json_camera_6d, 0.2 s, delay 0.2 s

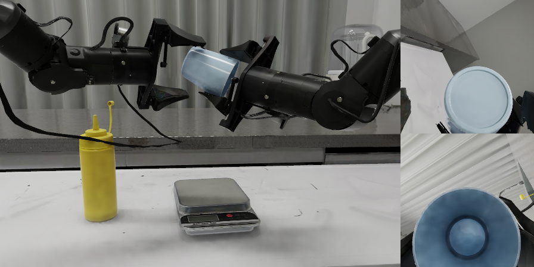R 29 -101 539, -68 -32 66, -45 89 -3, 71. L -18 -113 547, 88 -7 48, 29 -72 -64, 98. Camera 291, 0 -98 -21
{"right": {"position": [0.029, -0.101, 0.539], "rotation": [0.577, 0.316, 0.754, -0.448, 0.893, -0.032], "gripper": 0.071}, "left": {"position": [-0.018, -0.113, 0.547], "rotation": [-0.388, -0.694, 0.607, 0.288, -0.717, -0.635], "gripper": 0.098}}

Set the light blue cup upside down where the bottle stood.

{"right": {"position": [0.029, -0.101, 0.539], "rotation": [0.577, 0.315, 0.754, -0.447, 0.894, -0.031], "gripper": 0.066}, "left": {"position": [-0.005, -0.117, 0.546], "rotation": [-0.380, -0.704, 0.600, 0.272, -0.705, -0.655], "gripper": 0.059}}
